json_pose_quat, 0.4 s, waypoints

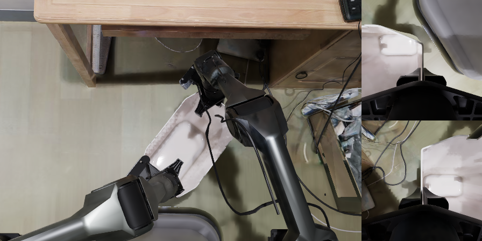R 372 -209 -279, -24 -27 -93, -79 61 3, 3. L 130 -36 -281, -3 5 -100, -79 61 5, 3. Camera 151 0 850, 15 -8 -99, 0 -100 8
{"right": {"position": [0.372, -0.209, -0.279], "rotation": [0.171, 0.434, -0.882, 0.070], "gripper": 0.003}, "left": {"position": [0.130, -0.036, -0.281], "rotation": [0.002, 0.439, -0.898, -0.027], "gripper": 0.003}}

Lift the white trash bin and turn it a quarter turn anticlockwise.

{"right": {"position": [0.373, -0.205, -0.271], "rotation": [0.167, 0.438, -0.880, 0.071], "gripper": 0.052}, "left": {"position": [0.130, -0.036, -0.267], "rotation": [0.004, 0.440, -0.898, -0.030], "gripper": 0.052}}
